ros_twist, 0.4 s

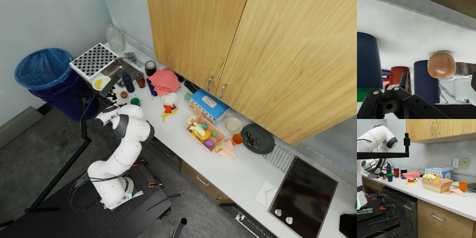R 350 582 71, 62 53 -57, -63 77 3, 87. Camera 222 -325 1277, 30 35 -89, 77 -64 1

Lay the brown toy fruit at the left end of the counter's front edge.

twist: {linear: {x: 0.003, y: 0.042, z: -0.001}, angular: {x: 0.01, y: -0.02, z: 0.00}}
gripper: {position: 0.088}
